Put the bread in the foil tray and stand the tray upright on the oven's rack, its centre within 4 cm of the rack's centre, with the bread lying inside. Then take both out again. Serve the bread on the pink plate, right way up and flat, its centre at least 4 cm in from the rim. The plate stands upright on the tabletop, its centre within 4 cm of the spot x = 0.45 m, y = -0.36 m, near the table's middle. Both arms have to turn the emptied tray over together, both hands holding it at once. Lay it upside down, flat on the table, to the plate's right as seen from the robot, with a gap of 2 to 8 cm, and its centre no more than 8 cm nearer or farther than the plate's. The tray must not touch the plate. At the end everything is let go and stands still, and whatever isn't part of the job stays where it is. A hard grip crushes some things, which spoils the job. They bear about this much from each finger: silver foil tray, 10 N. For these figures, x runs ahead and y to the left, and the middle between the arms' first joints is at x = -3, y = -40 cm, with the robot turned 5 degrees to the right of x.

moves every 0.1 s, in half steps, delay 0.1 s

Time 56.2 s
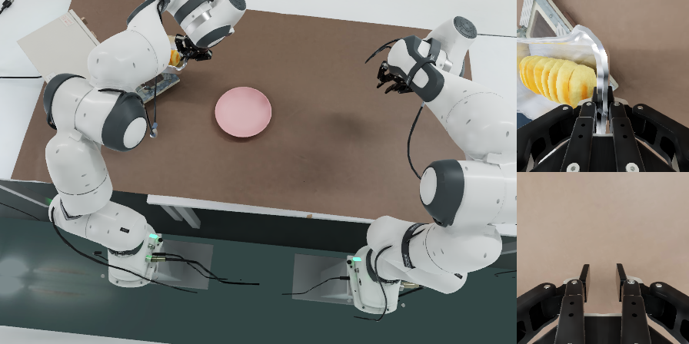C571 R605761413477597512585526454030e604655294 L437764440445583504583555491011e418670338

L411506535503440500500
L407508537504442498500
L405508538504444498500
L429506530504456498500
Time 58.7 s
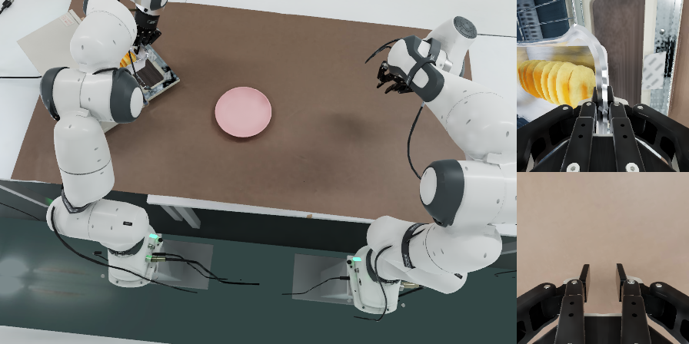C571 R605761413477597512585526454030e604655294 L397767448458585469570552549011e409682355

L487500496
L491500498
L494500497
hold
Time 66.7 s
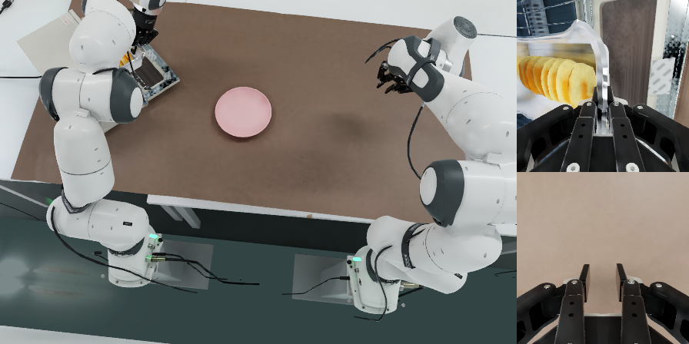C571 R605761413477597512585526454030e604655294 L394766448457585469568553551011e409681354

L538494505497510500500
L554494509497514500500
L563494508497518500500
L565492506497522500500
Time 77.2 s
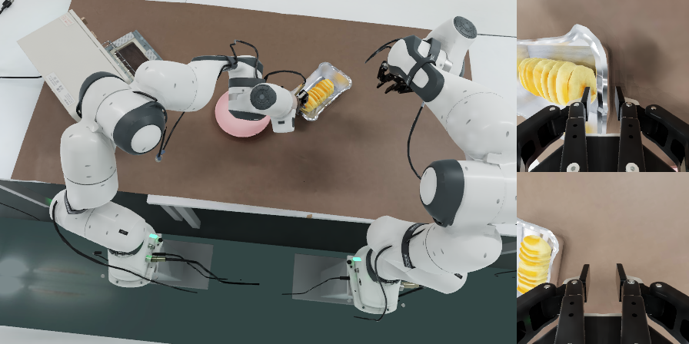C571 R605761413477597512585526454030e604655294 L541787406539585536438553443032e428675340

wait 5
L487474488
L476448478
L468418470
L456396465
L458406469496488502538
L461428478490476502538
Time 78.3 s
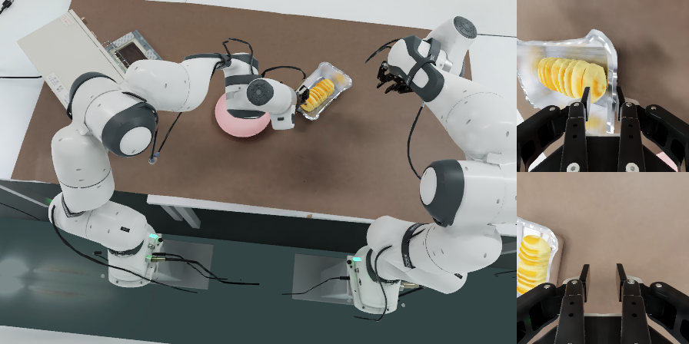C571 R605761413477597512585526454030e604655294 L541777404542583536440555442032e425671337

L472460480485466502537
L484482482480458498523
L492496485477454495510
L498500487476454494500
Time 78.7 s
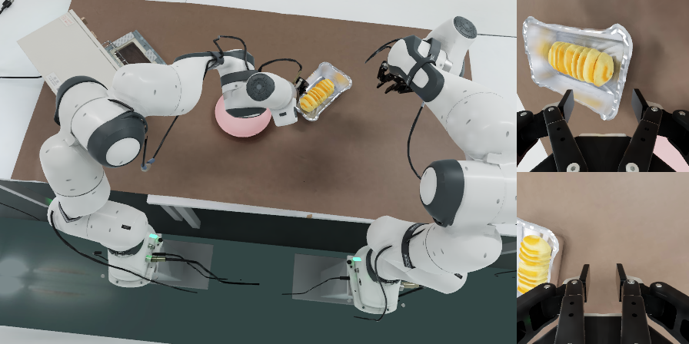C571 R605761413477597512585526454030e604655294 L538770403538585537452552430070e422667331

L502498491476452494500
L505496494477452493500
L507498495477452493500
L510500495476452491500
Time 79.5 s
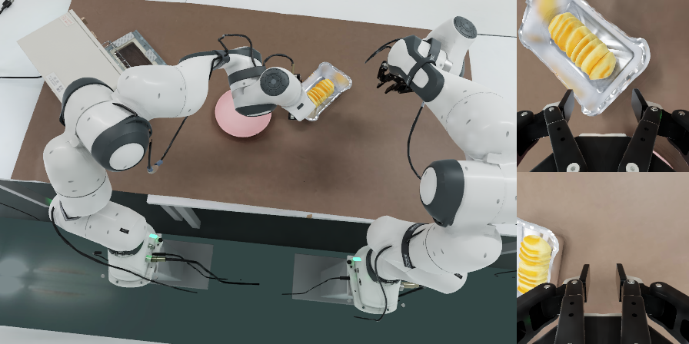C571 R605761413477597512585526454030e604655294 L538769404529589536497538408070e425667330

L517508494473454491500
L517510494473454491500
L517508494474454490500
L518508492474454490500
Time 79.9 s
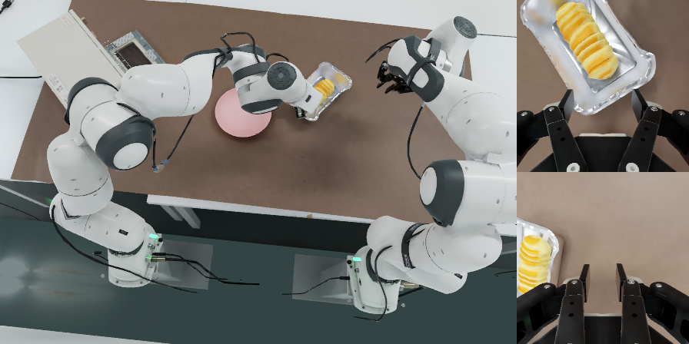C571 R605761413477597512585526454030e604655294 L540769404526591533522528406070e427668331

L518508492473454491500
L518508489473454491500
L519506491473454491500
L518506489473454491500
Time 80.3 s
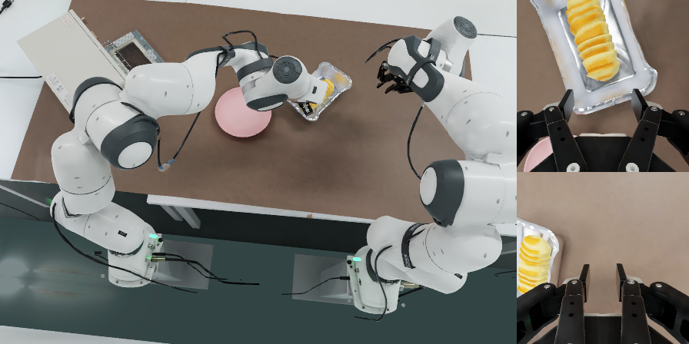C571 R605761413477597512585526454030e604655294 L541769405524592530545516412070e428670332

L518506489471454490500
L518506489471456490500
L516506488478470494500
L512506487484482496500
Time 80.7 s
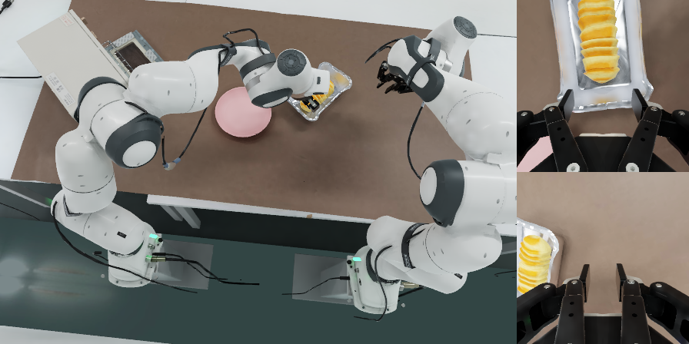C571 R605761413477597512585526454030e604655294 L543769406523594526565505424070e430671333

L512506484487492499500
L509506481489496501500
L508504483490498502500
L508504483492500500500
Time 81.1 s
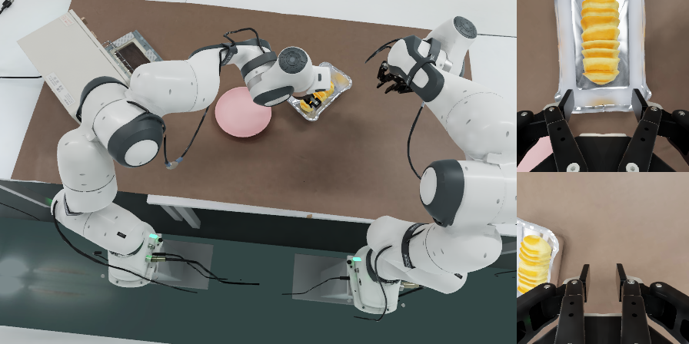C571 R605761413477597512585526454030e604655294 L543769406523594524569502428070e431672334

L508502485494502500500
L505502491
hold
hold
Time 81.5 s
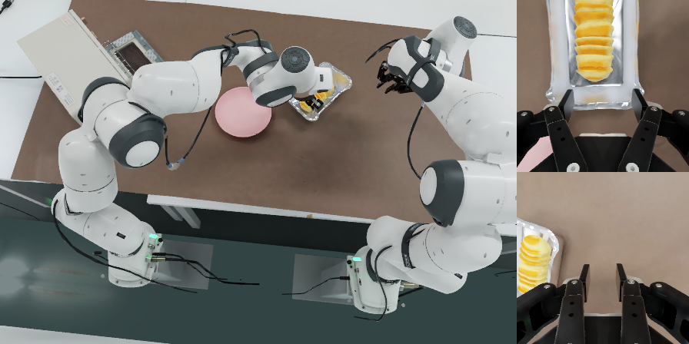C571 R605761413477597512585526454030e604655294 L544770404523595522570500428070e431672333

hold
hold
hold
hold
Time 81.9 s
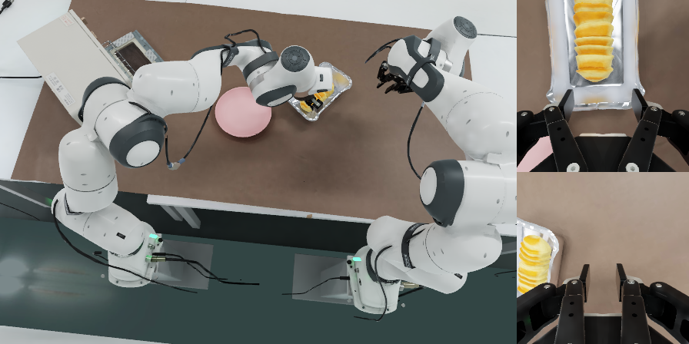C571 R605761413477597512585526454030e604655294 L544770404522595521569500428070e432672334

hold
L517502523500498500500
L535506548
L545508563500496500500
L557514577500494500500
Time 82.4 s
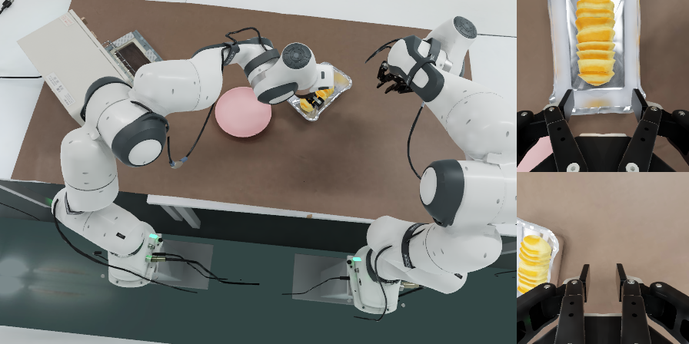C571 R605761413477597512585526454030e604655294 L546769407522595521569500428070e433674335

L563518582
L562516581
L553528570504496501500
L542540560506496503500
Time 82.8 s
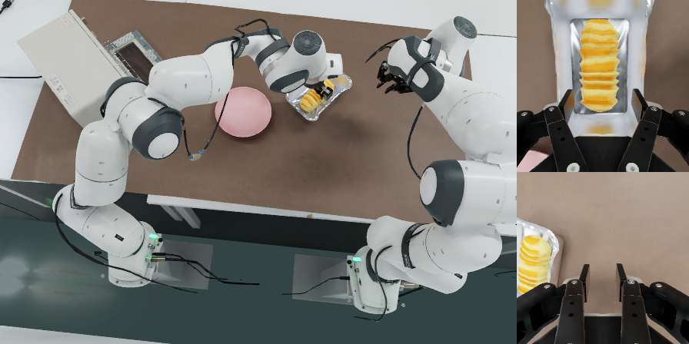C571 R605761413477597512585526454030e604655294 L553772416522596519571498430070e439683342

L526548543506496503500
L514552529506498503500
L505550521507498501500
L501548520507498501500
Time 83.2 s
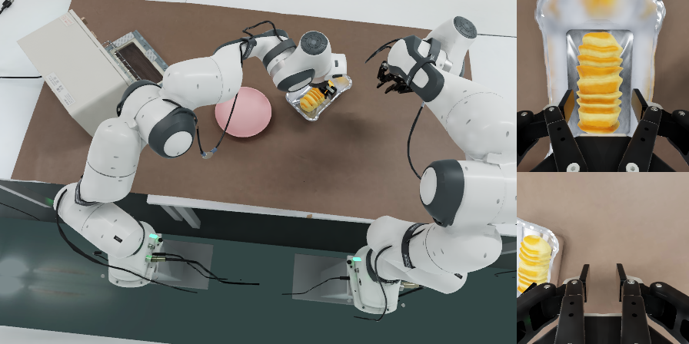C571 R605761413477597512585526454030e604655294 L557780420522596518571497430070e444691346

L499546518508498500500
L499548516508498500500
L501532514508498500500
L501518511508496500500
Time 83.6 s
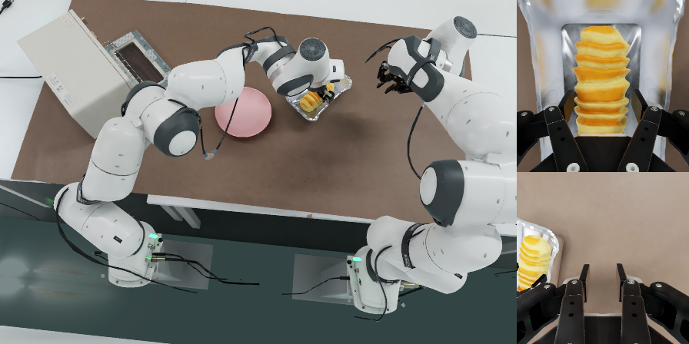C571 R605761413477597512585526454030e604655294 L557787421521596518571498430070e445694347

L501502511508496500500
L499500510508496500500
L499500510507496498468
L499500510507496498468
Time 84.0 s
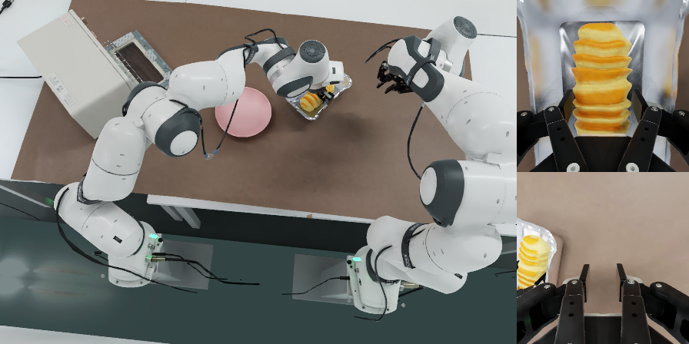C571 R605761413477597512585526454030e604655294 L557789421521596519571498429069e446695347

L499502507506496500469
L500510497501498499486
L504514490
L504514490
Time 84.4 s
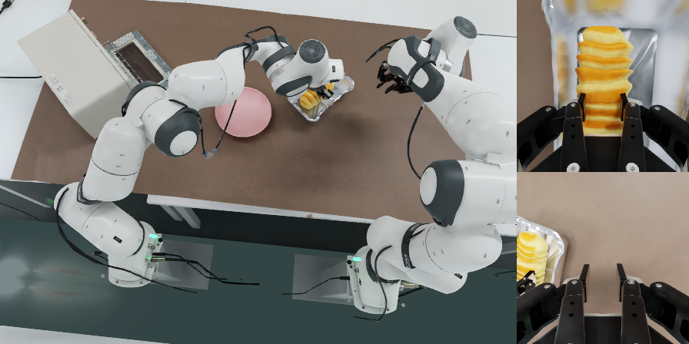C571 R605761413477597512585526454030e604655294 L557787423521595522572500430038e446694347

L502514489
L502514489
L502514489
L502514489
L502514489
L502514489
L502514489
L502508489
L502502489
L502470489
L502440489
L501410490
L497386492
L491404495
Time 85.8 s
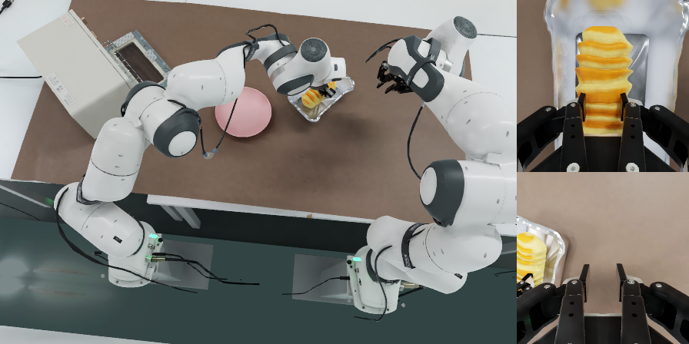C571 R605761413477597512585526454030e604655294 L558782423522595523571500430038e445693346

L490434493
L491466492
L492486490494500500500
L492490490494500500500
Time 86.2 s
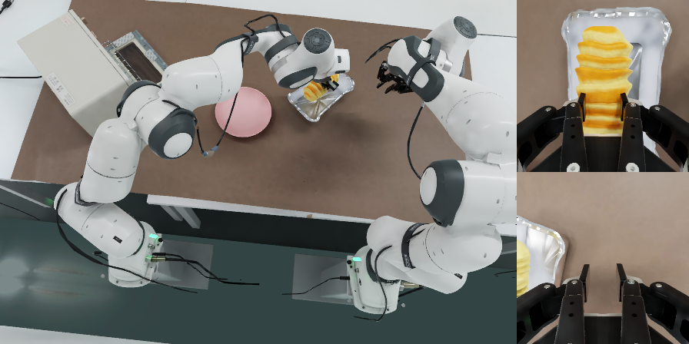C571 R605761413477597512585526454030e604655294 L558773423521595524572502431038e444690345

L494490492
L494488495
L494488497
L494490500
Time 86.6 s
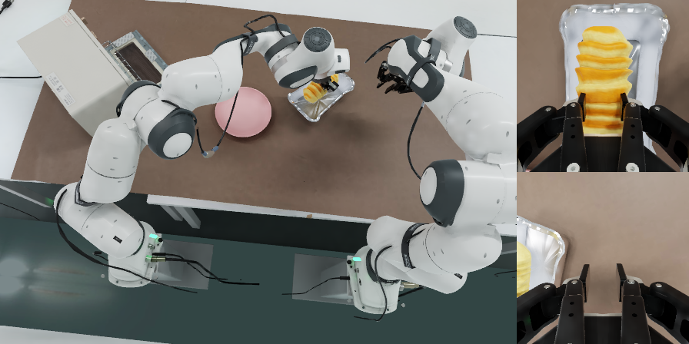C571 R605761413477597512585526454030e604655294 L558773422521595522572500431038e444690344

L496496502
hold
L499504499
L500504497
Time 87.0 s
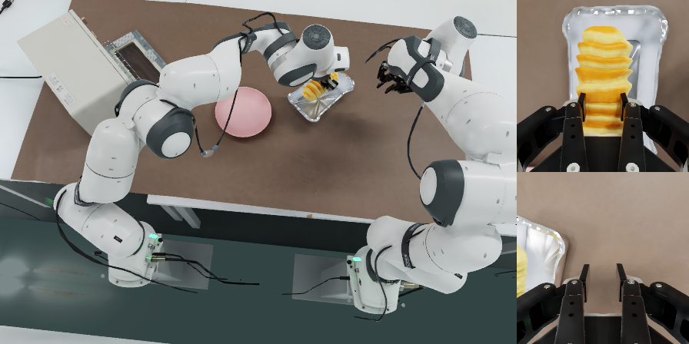C571 R605761413477597512585526454030e604655294 L557771422521595522572500431038e444689344

L500504497
L501504499
hold
hold
hold
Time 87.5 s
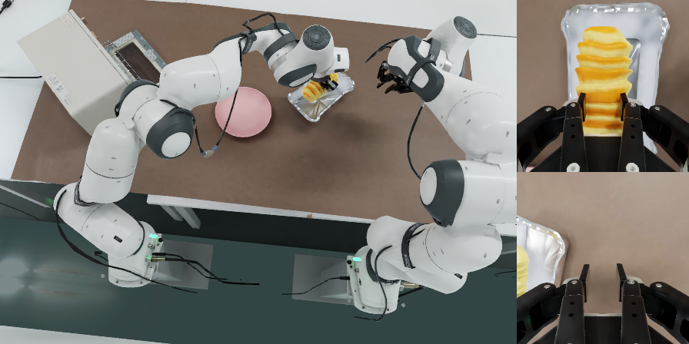C571 R605761413477597512585526454030e604655294 L557772422521595522572500430038e443689344

hold
L474494493500494500500
L444488484500490500500
L428484481500486500500
L408482476501482499500
L400486471501480499500
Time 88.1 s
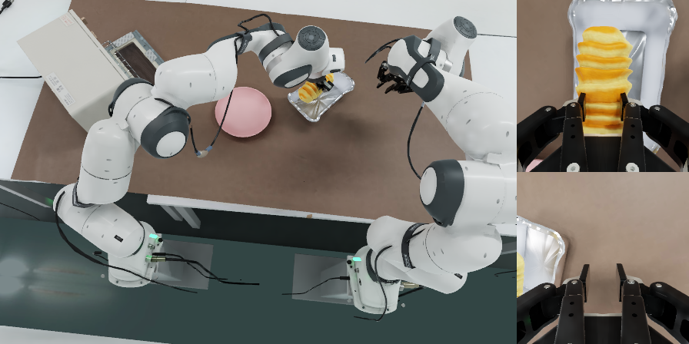C571 R605761413477597512585526454030e604655294 L552771421520595522573500432038e440685343

L394492465501478499500
L391496462501478499500
L389496461501478499500
L391494462501478499500
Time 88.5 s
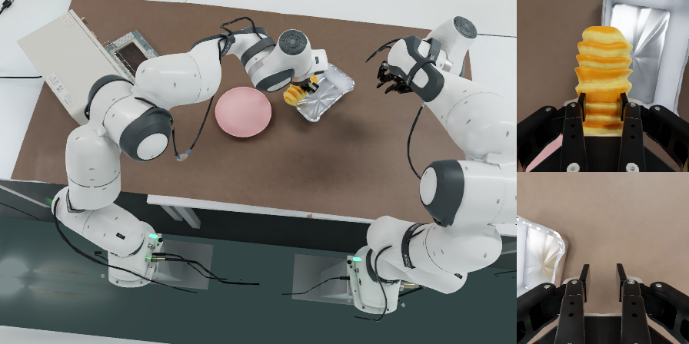C571 R605761413477597512585526454030e604655294 L538771418519595523579500439038e432675337

L392494464503478500500
L394492465503478500500
L395492467503478500500
L397492468503478497500
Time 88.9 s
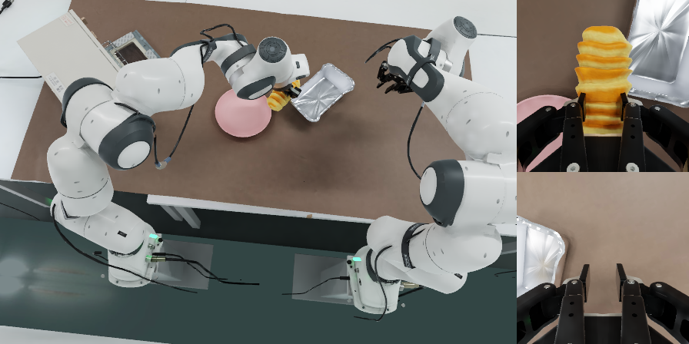C571 R605761413477597512585526454030e604655294 L523771413516596524584500446038e425667329

L397490468503478497500
L397490468504480498500
L398492469504480498500
L399494468504478498500
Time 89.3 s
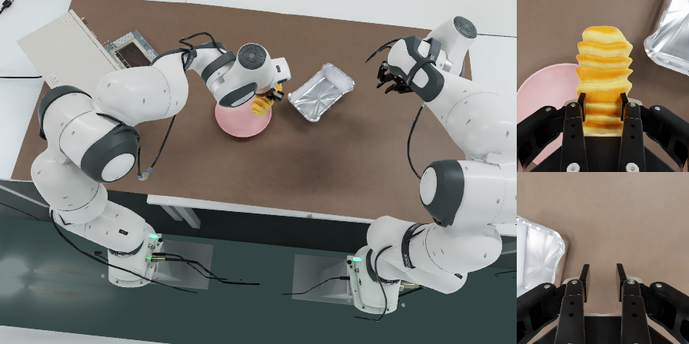C571 R605761413477597512585526454030e604655294 L508772409513596525588500453038e419661320

L402496468504478498500
L417510473506482497500
L431522478504484496500
L457520485504488496500
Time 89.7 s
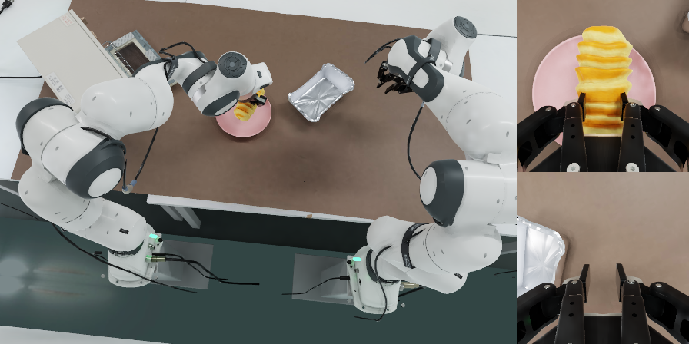C571 R605761413477597512585526454030e604655294 L494773405511596527592501461038e415658312

L478528491503492497500
L494528497503494497500
L500528503503496497500
L505522507
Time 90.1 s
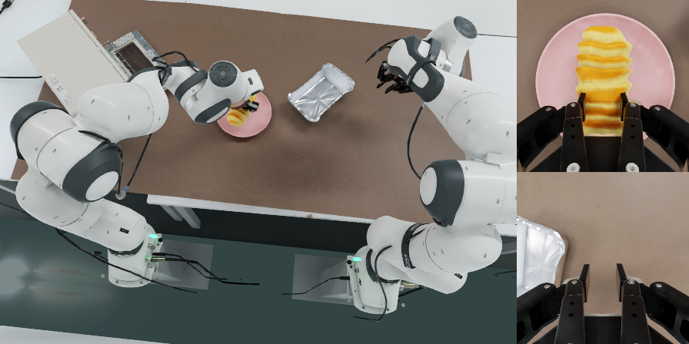C571 R605761413477597512585526454030e604655294 L489778402510596527593500464038e414657310

L508522512
L508522515
L509524517
L511524515
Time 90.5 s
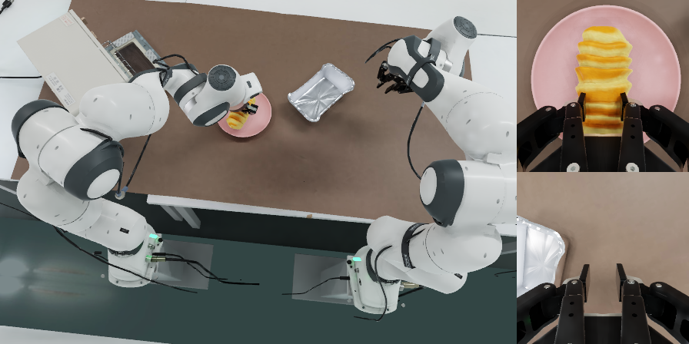C571 R605761413477597512585526454030e604655294 L489781401511596527593500464038e414658312

L511524515
L511524515
L511520515
L511512515
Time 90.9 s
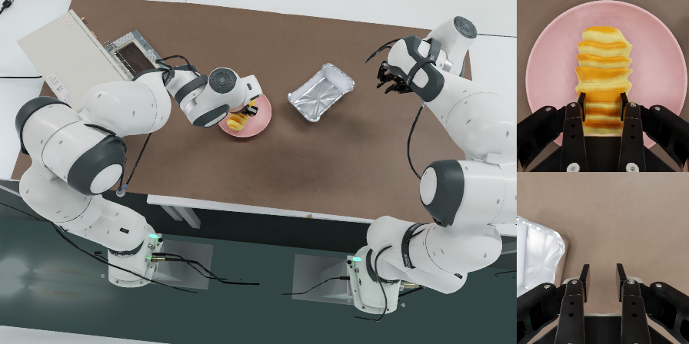C571 R605761413477597512585526454030e604655294 L489784401510596527593500464038e415658314

L509508514
L509502514
L509502514
L509502514
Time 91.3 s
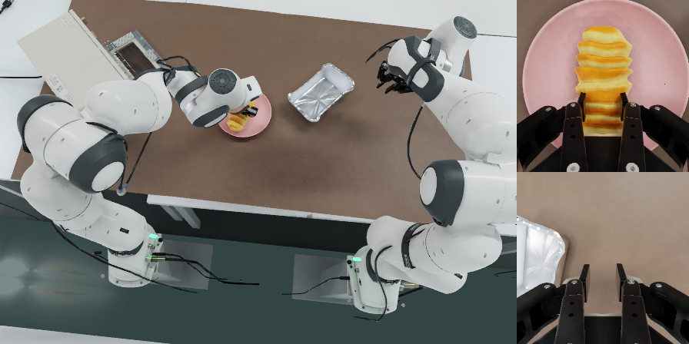C571 R605761413477597512585526454030e604655294 L489785401511596527593500464038e415659315

L509502511
L509502508
L507502507
L507500507
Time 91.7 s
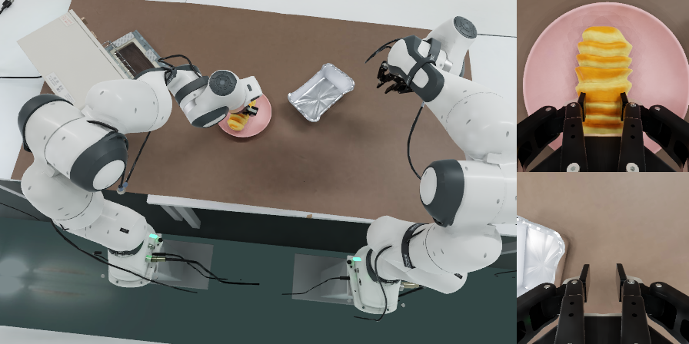C571 R605761413477597512585526454030e604655294 L489786403511595528594500465038e415659316

L507498504
L504498501
hold
hold
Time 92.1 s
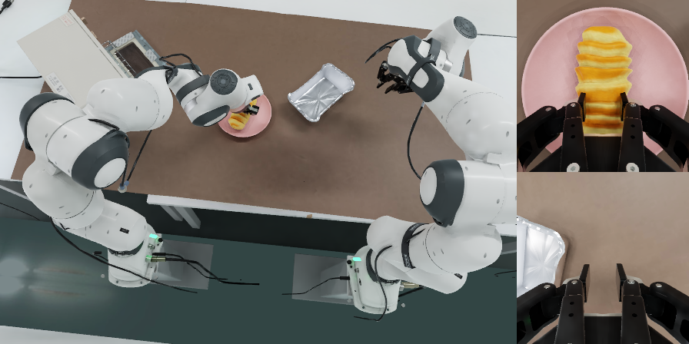C571 R605761413477597512585526454030e604655294 L490786403511595529594500465038e416659317

hold
hold
hold
hold
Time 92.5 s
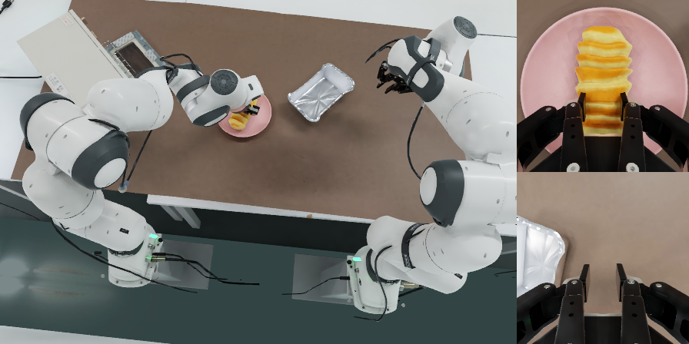C571 R605761413477597512585526454030e604655294 L490786403511595529593499465038e416659317

R487498515513488504505 L499500499500500500540
R476496529523478507505 L499500499500500500540
R462494541534470510505 L499500499500500500540
R460494544537468510500 L499500499500500500528
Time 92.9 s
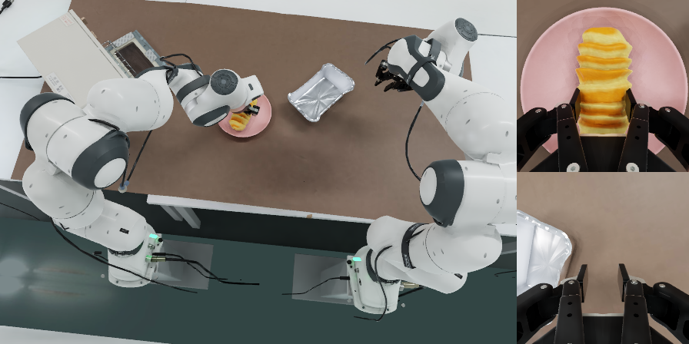C571 R603760415474595517587531462035e604655294 L490786403511595529594499465058e416659316

R461496540533470508500 L499470499501500501516
R468496535529474507500 L499440499
R469496534526476507500 L499410499
R477498528519484506500 L498414493
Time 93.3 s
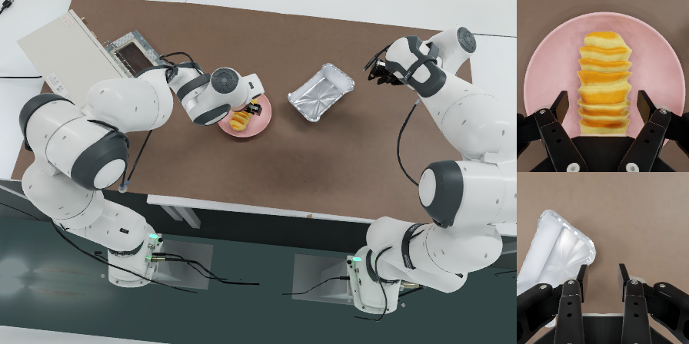C571 R598759421466590528590540482035e604656294 L490783404511595529594500465081e415659315

R473500535523480507500 L508416488501514511460
R467498543529474510500 L518426484500526524460
R460498550536468511500 L530444484499536531460
R456498554537466512500 L541458488500540535473
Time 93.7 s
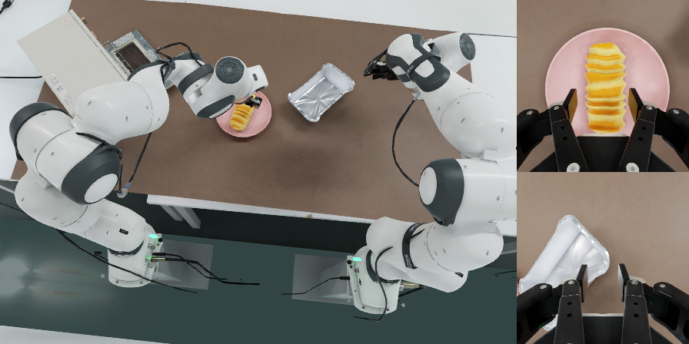C571 R594758425458584535589545499035e604656296 L491771404506595530591507460055e414657309

R455496559537466512500 L542476495502542537489
R453492563537464512500 L544492499500544538500
R452490567539464511500 L548502503499544537500
R451488569539464514500 L550506505497544538500
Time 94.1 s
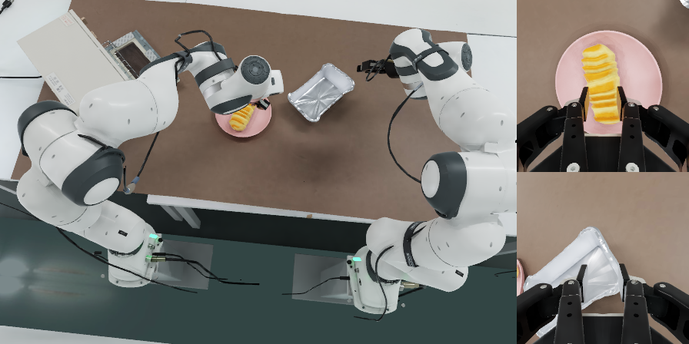C571 R588758430447574542585547524035e606657300 L496766402493594532579525444036e416658311

R448490569539464514500 L551506506497544538500
R445490566539462517500 L551504506497544538500
R448508563535464515500 L553502505497544538500
R452526559532468516500 L551500503499544540500
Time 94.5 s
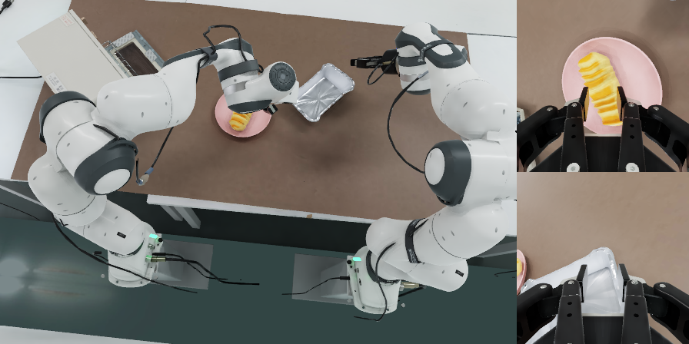C571 R582758437437563545577542548035e610660307 L502766403481591536560540431036e422661317

R465550547522478515500 L551500503499544540500
R476566535513488512500 L550498502499544540500
R483546528506494511500 L550498502497544538500
R488520525503496508500 L550498502496544540500
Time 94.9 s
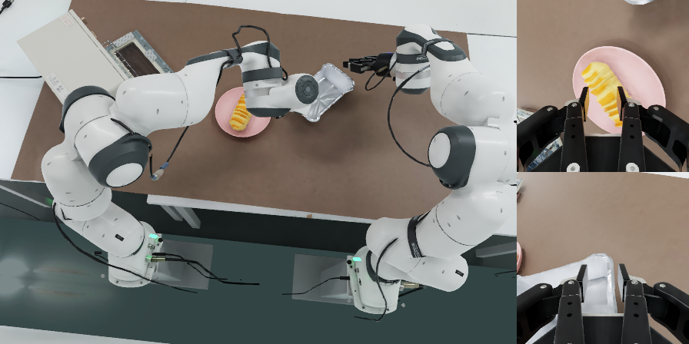C571 R579768441430557543569540560035e615665315 L508765403471586543536551422036e428665322

R491494524505500507500 L550498502496544540500
R491480522503500506500 L550498502496544540500
R492478517503500506500 L551500501496542540500
R491480516 L548500501498542541500
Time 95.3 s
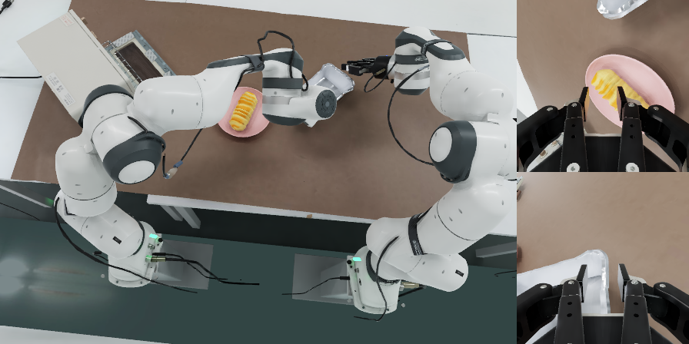C571 R578771442429556543568540561035e616667319 L514764403464578551508557418036e434669325

R492486512 L548498501498542541500
R496492507 L548498501498542541500
R499498504 L548498501496542540500
L547498499496542543500
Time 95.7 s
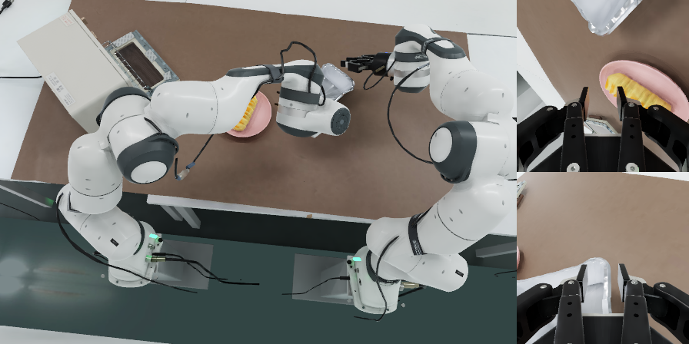C571 R577768444428554544568540562035e617667319 L520763403461570560480557421036e440673327

L545498501496540543500
L545498501496540543500
L545502501496540543500
L545506501496540543500
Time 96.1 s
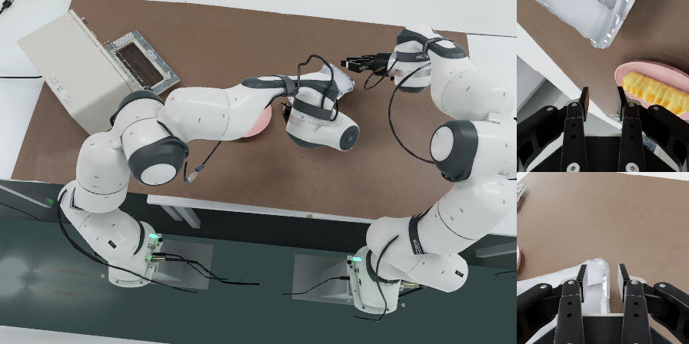C571 R578769444427553543567541562035e617667319 L526762403461561569454552428036e445677327

L531508501496528531500
L520518502497518521500
L512522505495512514500
L506522505495508512500
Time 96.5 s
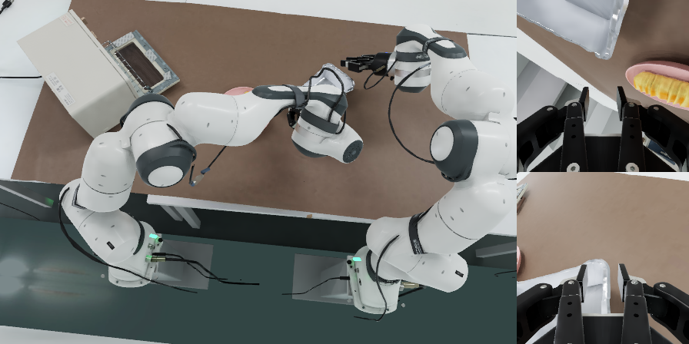C571 R577769444427553543567541562035e617667319 L531764403462555575438545436036e449680327

L506522505495508509500
L507522504495508509500
L509522502496508507500
L509524502496508507500
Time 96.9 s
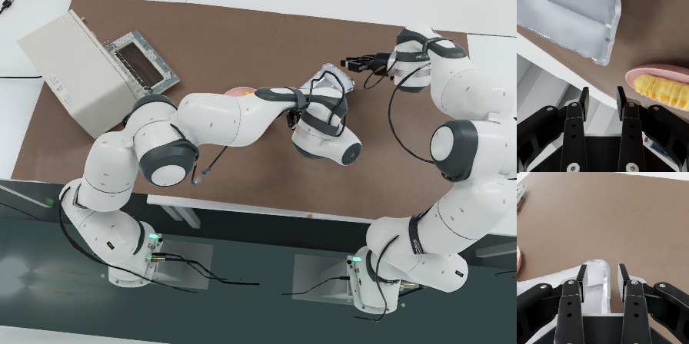C571 R577769444427553543567541562035e617667319 L531766403462554575436543437036e450681328

L509520502496506507500
L509516502495506506500
L506510503496506504500
L507506504494504503500
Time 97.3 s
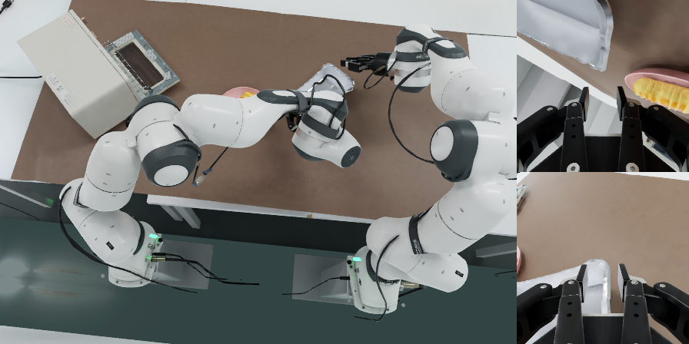C571 R577769444427553543567541562035e617667319 L531769403462553576434543438036e451682328

L506504503494504503500
L506504503494504503500
L506506503494504503500
L504506501
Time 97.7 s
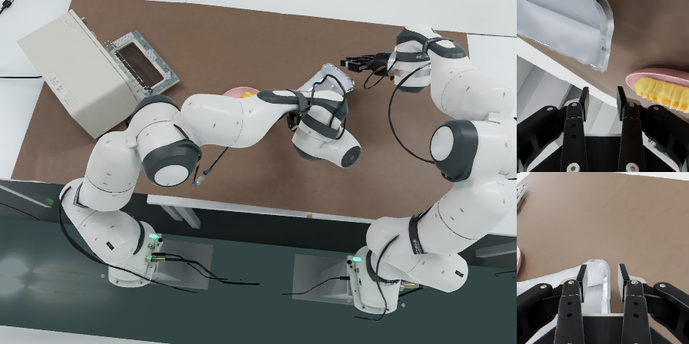C571 R577769444427553543567541562035e617667319 L532769403463553576433542438036e451682328

L501506501
hold
hold
hold
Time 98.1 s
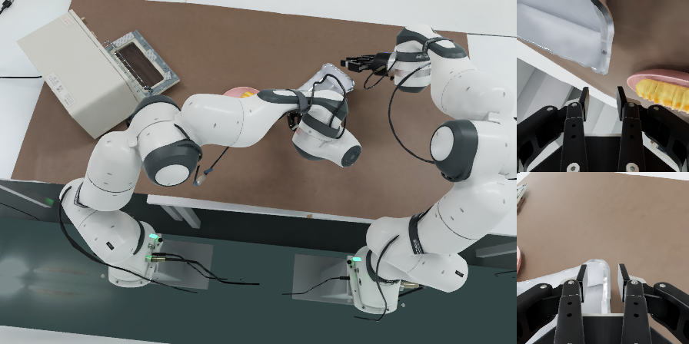C571 R577769444427553543567541562035e617667319 L532769404463554576432540439036e451683329

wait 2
R497514492 L501516501
R494526489 L504528504
R492534485 L506534505
R491538486501502499500 L509536508
R490540491 L509532508
